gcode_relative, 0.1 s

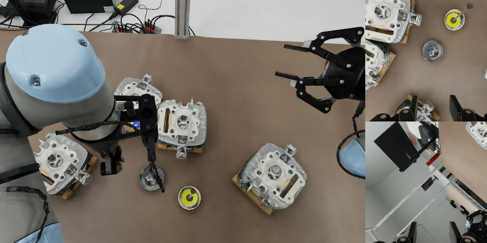R 476 -208 518, 36 91 -19, -70 13 -70, 44. L 350 102 352, 2 2 -100, -98 -17 -2, 44. Camera 210 -29 846, 40 -1 -92, 4 -100 3

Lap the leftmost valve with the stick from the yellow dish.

T1 G91 G1 X0.0 Y0.0 Z0.0 A0.0 B0.0 C0.0 S43.7
T2 G91 G1 X5.9 Y17.1 Z11.4 A0.0 B0.0 C0.0 S43.6
